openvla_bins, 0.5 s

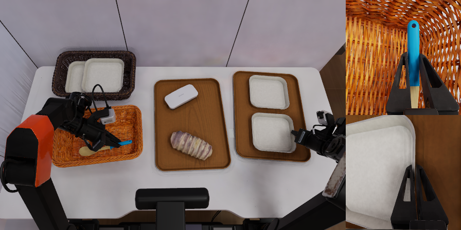R 440 63 900, -27 -25 93, 91 26 33, 3. L -187 97 845, 70 44 57, 20 64 -74, 13. Camera 860, 1 -44 -90

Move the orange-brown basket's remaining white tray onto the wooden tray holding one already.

129 128 129 128 126 128 57 128 133 138 128 127 128 76
